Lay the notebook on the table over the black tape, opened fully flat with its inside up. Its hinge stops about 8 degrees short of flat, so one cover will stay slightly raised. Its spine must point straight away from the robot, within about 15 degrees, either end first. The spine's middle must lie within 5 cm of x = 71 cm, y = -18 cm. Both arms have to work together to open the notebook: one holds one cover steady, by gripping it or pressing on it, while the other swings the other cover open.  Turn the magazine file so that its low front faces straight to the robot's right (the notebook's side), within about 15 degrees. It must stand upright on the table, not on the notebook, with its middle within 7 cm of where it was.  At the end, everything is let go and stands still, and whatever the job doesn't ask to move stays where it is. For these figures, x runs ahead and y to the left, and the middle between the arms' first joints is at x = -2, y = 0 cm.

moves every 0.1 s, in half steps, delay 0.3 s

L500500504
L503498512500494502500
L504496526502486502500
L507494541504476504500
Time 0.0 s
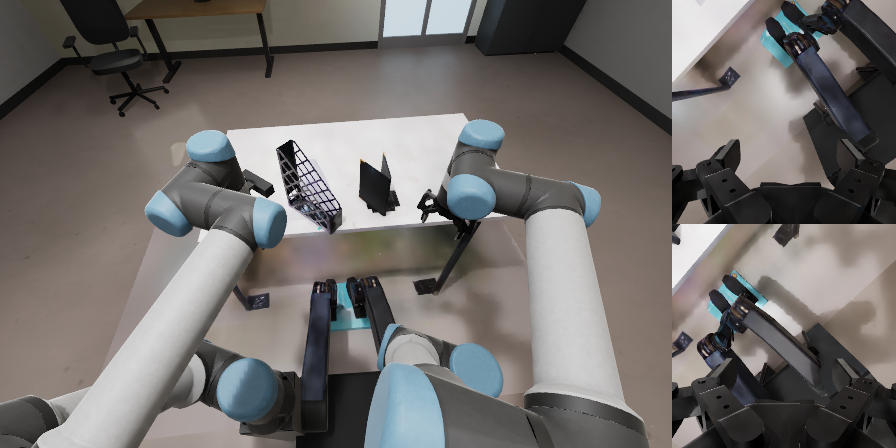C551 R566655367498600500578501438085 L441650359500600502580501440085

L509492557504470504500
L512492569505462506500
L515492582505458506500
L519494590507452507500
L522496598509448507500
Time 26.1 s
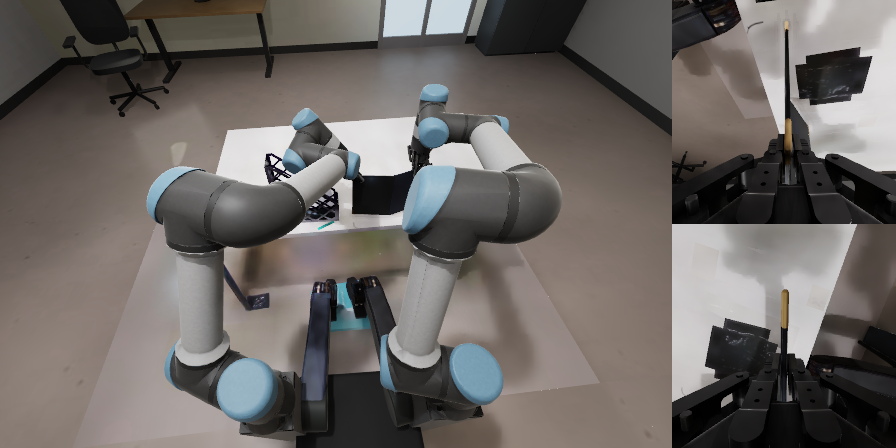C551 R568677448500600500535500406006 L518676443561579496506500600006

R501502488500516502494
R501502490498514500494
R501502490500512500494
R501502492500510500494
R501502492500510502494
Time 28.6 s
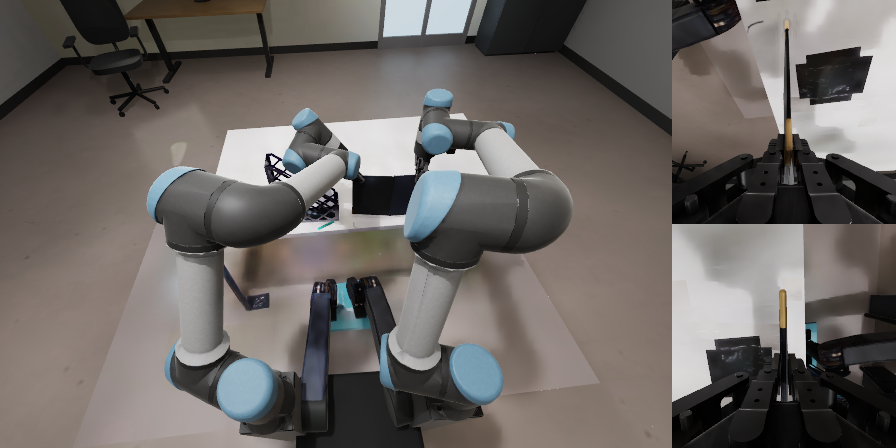C551 R569677441500600500503500400006 L518676443561579496506500600013

R500502506530498498494 L476470502502500500539
R498504506542496499494 L476466504502500500526
R499506508542496499494 L474466504502500500513
R500514504542496499494 L476470500
R501518506542496497494 L478474494
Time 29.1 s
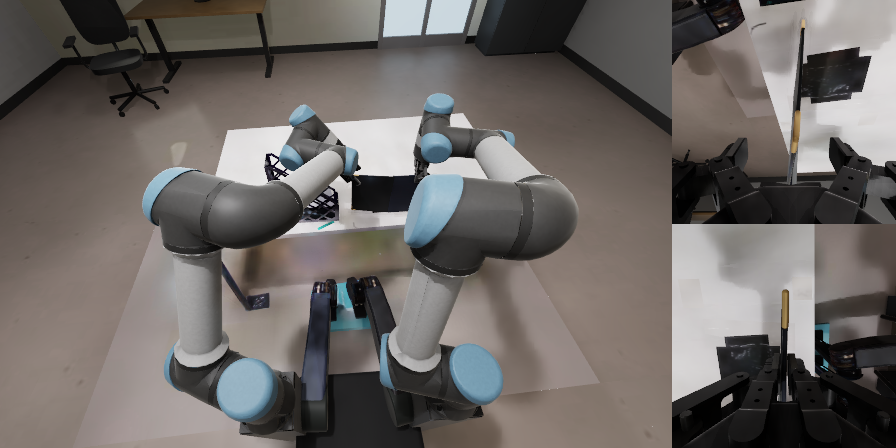C551 R568677442500599511504511401006 L515673442561579495507501600078

R502522504542496499494 L483476493
R502526504542496499494 L481478490
R502530504540498499494 L481480490
R502532504536498499494 L481480490
R502526502526498498494 L485484493
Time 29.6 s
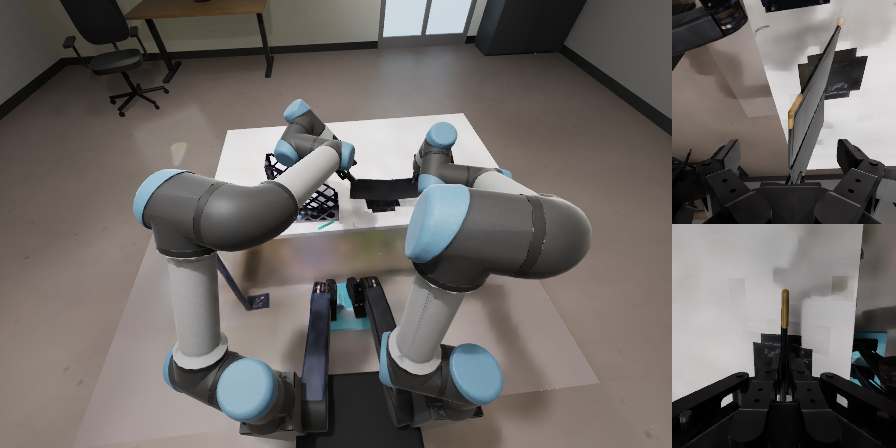C551 R567681444499590543507543410006 L512668442561579495507501600085

R502528502524498500494 L485484493
R502530502524498498494 L483484491
R504538502528498500494 L481480490
R504536502526498500494 L481480490
R504538502524498500494 L481480490
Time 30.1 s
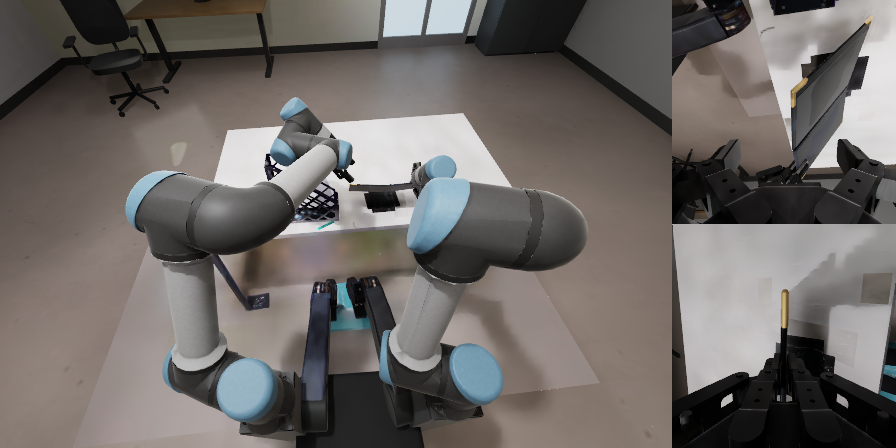C551 R566686445499576564509564424006 L511666440561579495507501600085

R502538500522498498494 L481482488
R502532500518500499494 L483484491
R502530500518500499494 L483484491
R504532500518498499494 L483484491
R504538500520498500494 L481482488
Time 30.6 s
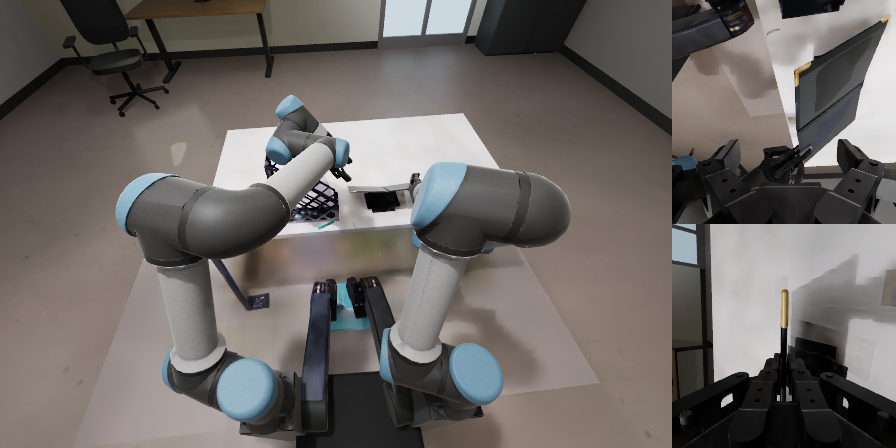C551 R566693445497562579511578439006 L508663437561579495507501600085

R504536500518498499494 L483482491
R502536500518500499494 L483482491
R502536498518500499494 L483482491
R504538498520500502494 L481482488
R504538500520498500494 L481482488
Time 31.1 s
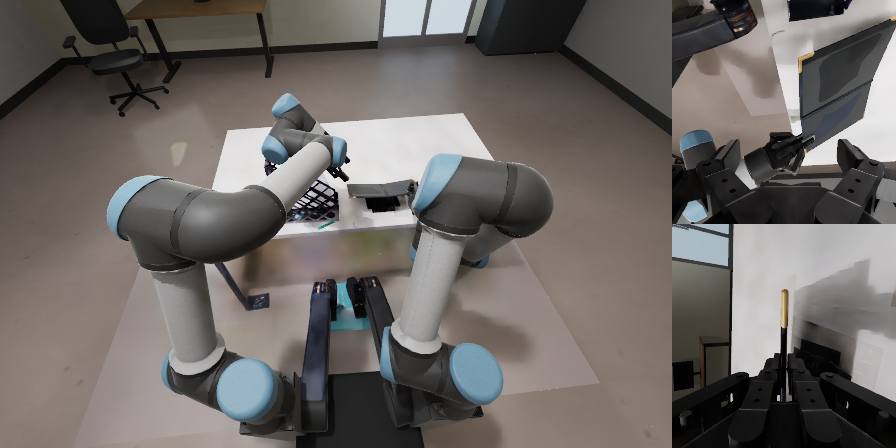C551 R565699446496549587512587452006 L506660435561579495507501600085

R506528500514498499494 L485486493
R504526500512500499494 L485486493
R506526500514500501494 L485486493
R504536502518500499494 L481482490
R504536502518498499494 L483482491
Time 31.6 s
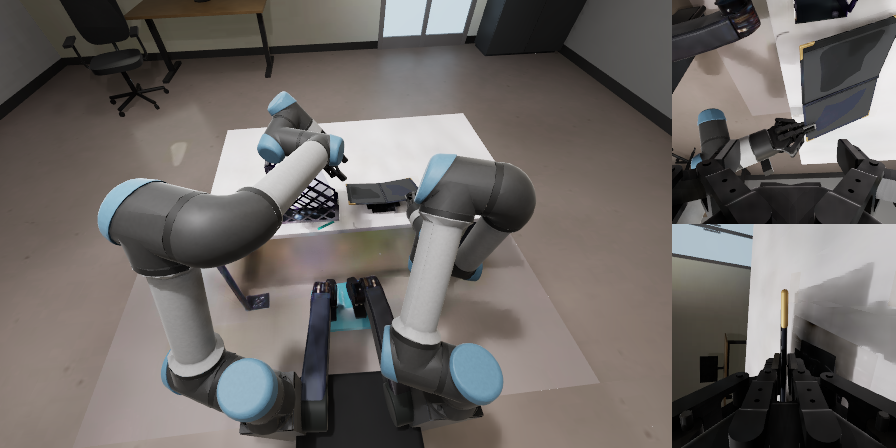C551 R565705446495536593513593465006 L504658433561579495507501600085

R504530500514500499494 L483486493
R506518500508500501494 L485486491
R506506500 L483484491
R506510502484500499526 L481482488
R504518502468502497526 L481482488
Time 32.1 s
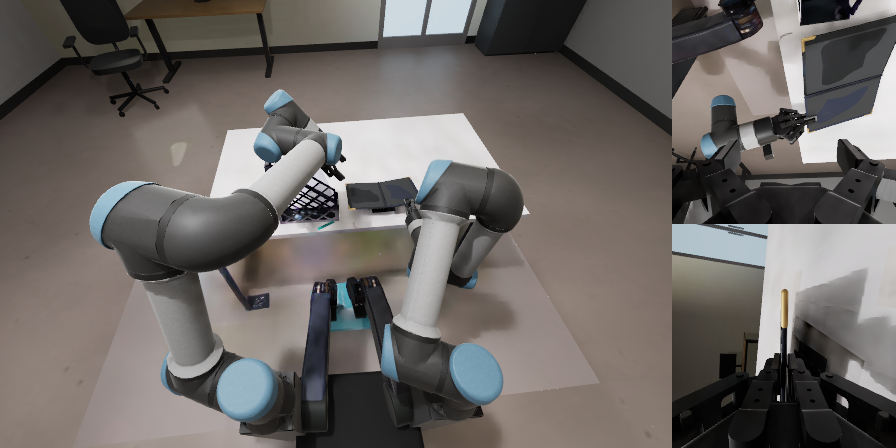C551 R565712446494524597513596477006 L502656431561579495507501600085

R504520502456502496526 L481482488
R502518502456502496515 L481482488
R502518502456500496500 L481482488
R502518502456500496500 L481482488
R501512488472500498500 L481482488
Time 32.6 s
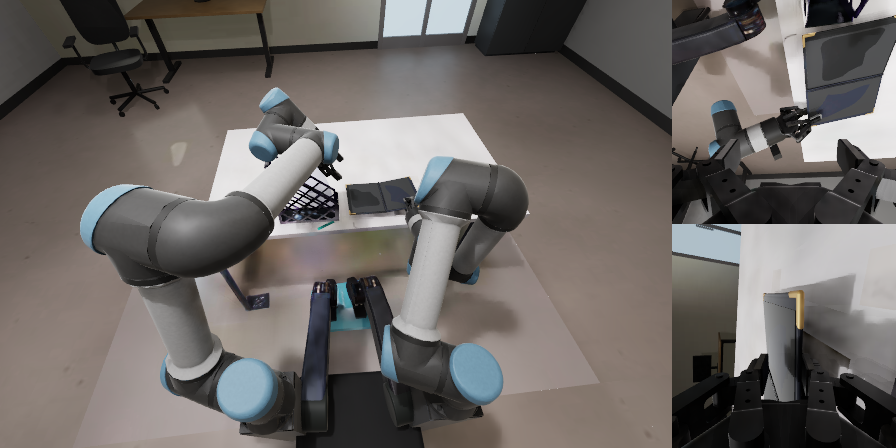C551 R566715447495542590514590459031 L500653429561579495507501600085

R502502478488500499500 L481482488
R503500468 L481484488
R505498468 L483482489
R507500466 L481484488
R507498466 L481482486
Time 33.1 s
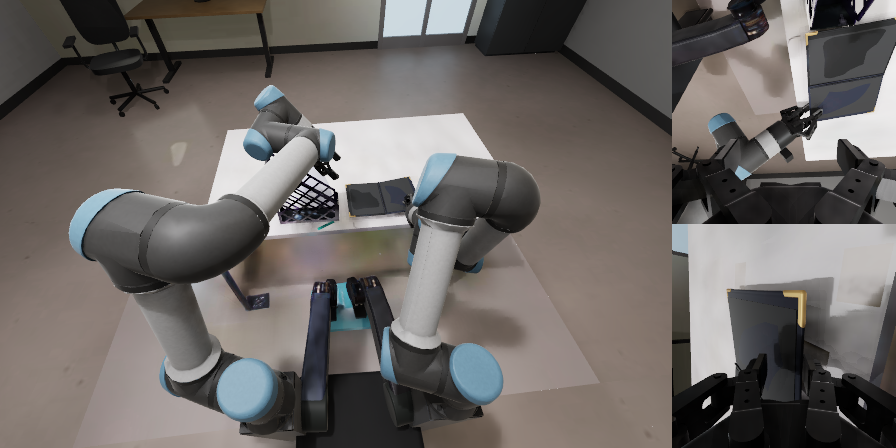C551 R565718444495562578515578439032 L498650427561579495507501600085

R507490468 L481478488
R506482472 L485474489
R506474476 L485472491
R506476476 L485470491
R504476476 L485468493
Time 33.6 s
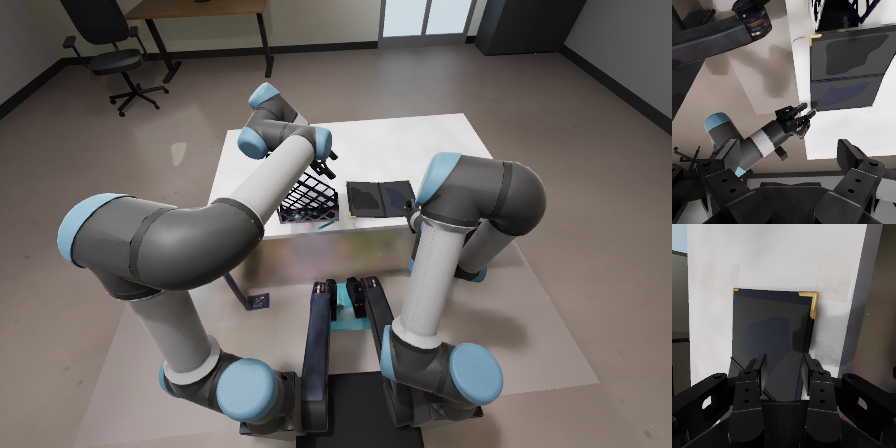C551 R566717437495562578515578440032 L496647424561579495507501600085

R506478476 L487468493
R506474480500500498540 L487468493
R505472482500500500540 L486466495
R505470486500500500540 L488464495
R505470486500502500539 L488462495
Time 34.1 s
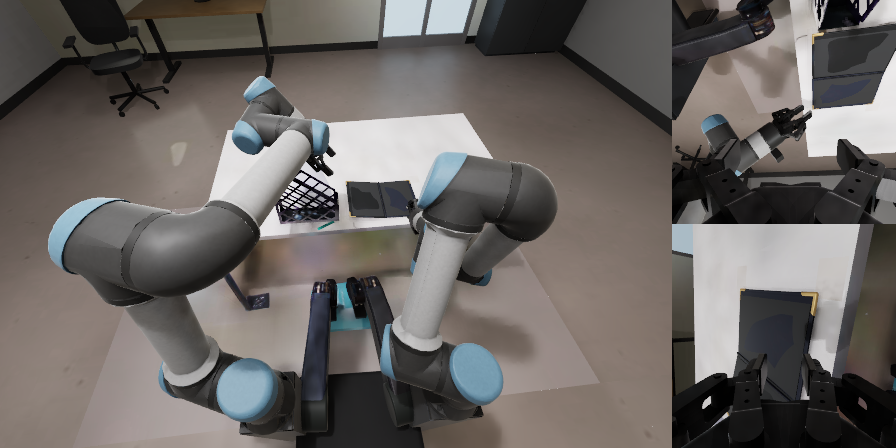C551 R566711432495562579515578440032 L494642422561579495507501600085

R505470486500502498526 L488462495
R505470484500502500513 L488462495
R503472484 L488466495
R505484490 L488476497
R504494494 L490484499
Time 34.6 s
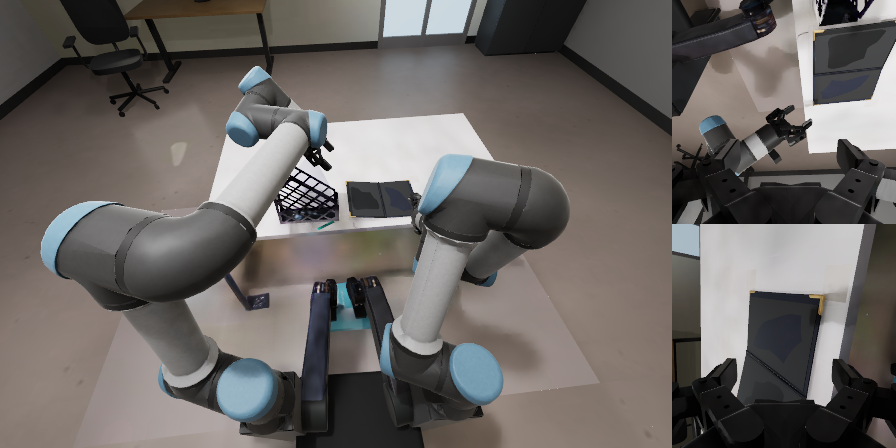C551 R566705430495561579516579440084 L493636421561579495507501600085

R504502498 L492490499
R504502498 L494492500
R504502498 L492494499
R504502498 L492494499
L494496500
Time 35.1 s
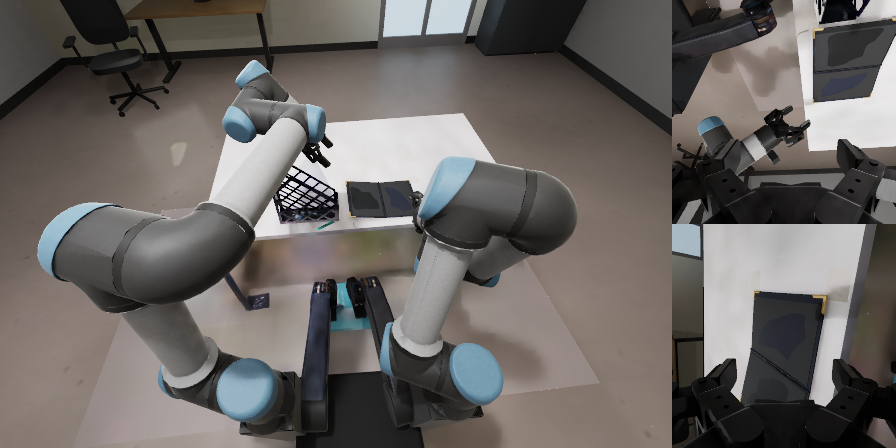C551 R567702428495561579515579440084 L492633421561579495507501600085

hold
hold
hold
hold
hold
hold
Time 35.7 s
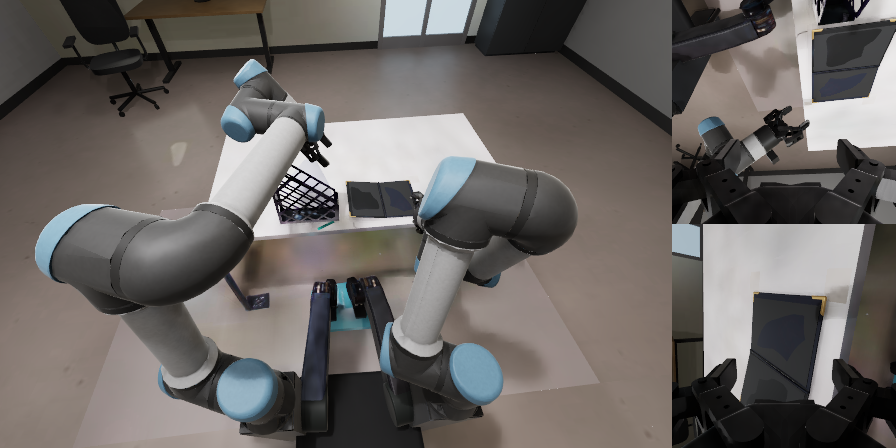C551 R567702428495561579515579440084 L492633421561579496506500600085

hold
hold
hold
hold
hold
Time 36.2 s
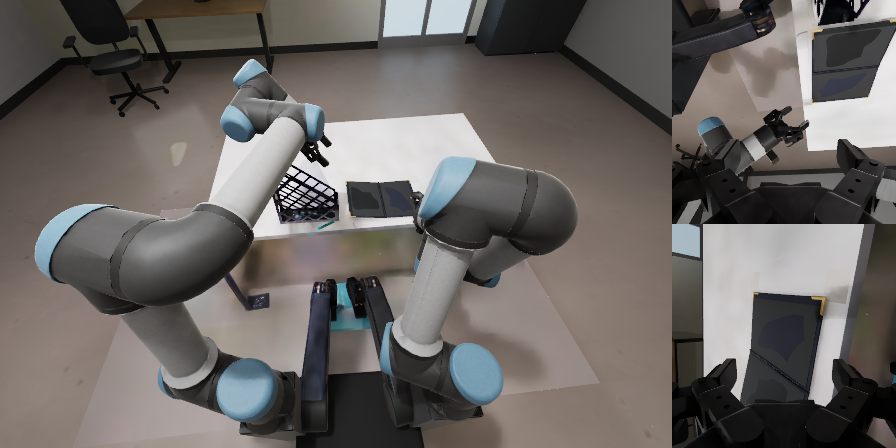C551 R567702428495561579515579440084 L492633421561579496506500600085

hold
hold
hold
hold
hold
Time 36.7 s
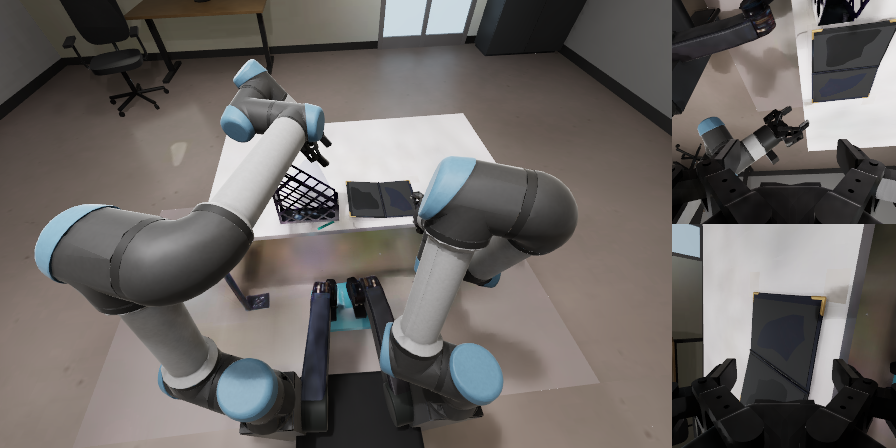C551 R567702428495561579515579440084 L492633421561579496506500600085

done
